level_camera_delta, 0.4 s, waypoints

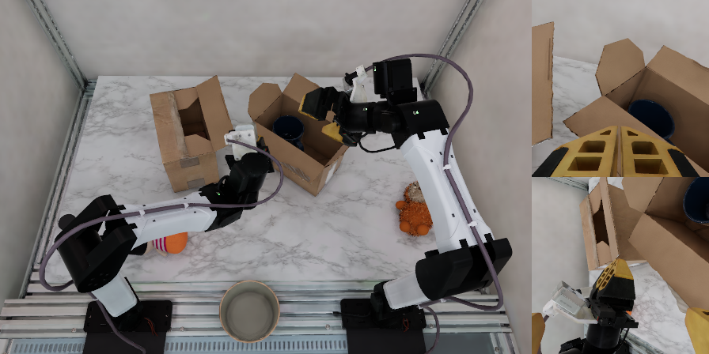R 122 637 498, -73 57 38, 63 77 5, 91. L -8 748 525, 10 20 97, 96 -27 -4, 0. Camera 973, 2 87 49, 100 -3 0

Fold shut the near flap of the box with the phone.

R500500500500500500499 L477551484503475490500
